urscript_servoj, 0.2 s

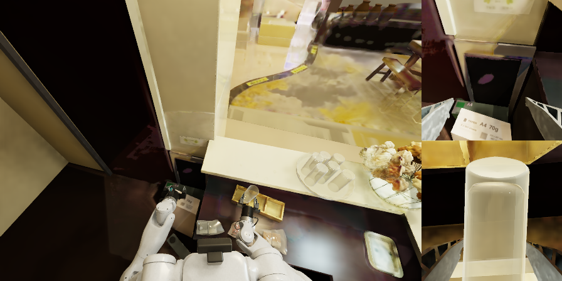R joints 69 48 -119 -122 -151 13 57, 404 -250 159, 96 -27 -6, 27 95 12, 62. L joints 96 -56 -83 -127 -52 52 29, 464 198 166, 82 -11 -55, -13 -99 1, 83. Camera -47 29 1228, 64 -4 -76, -4 -100 2
servoj([1.2125, 0.8405, -2.0847, -2.1357, -2.6356, 0.2240, 0.9952]) # right
rq_move(64) # right
servoj([1.6743, -0.9829, -1.4410, -2.2129, -0.9049, 0.9017, 0.5068]) # left
rq_move(0) # left

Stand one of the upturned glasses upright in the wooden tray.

servoj([1.3163, 0.9386, -2.1705, -2.0581, -2.7382, 0.1029, 1.0435]) # right
rq_move(191) # right
